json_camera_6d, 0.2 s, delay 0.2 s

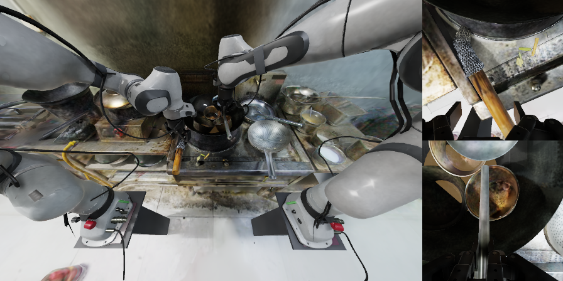R 75 -158 701, 1 64 77, 100 -2 1, 15. L -172 -1 646, -6 66 75, 89 38 -26, 76. Camera 645, 0 -63 -77
{"right": {"position": [0.075, -0.158, 0.701], "rotation": [-0.022, -0.772, 0.636, 1.000, -0.023, 0.006], "gripper": 0.015}, "left": {"position": [-0.172, -0.001, 0.646], "rotation": [0.453, -0.647, 0.613, 0.889, 0.375, -0.261], "gripper": 0.076}}

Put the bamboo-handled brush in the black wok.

{"right": {"position": [0.026, -0.122, 0.726], "rotation": [-0.080, -0.742, 0.665, 0.997, -0.059, 0.054], "gripper": 0.000}, "left": {"position": [-0.203, 0.058, 0.655], "rotation": [-0.016, -0.844, 0.536, 1.000, -0.006, 0.021], "gripper": 0.075}}
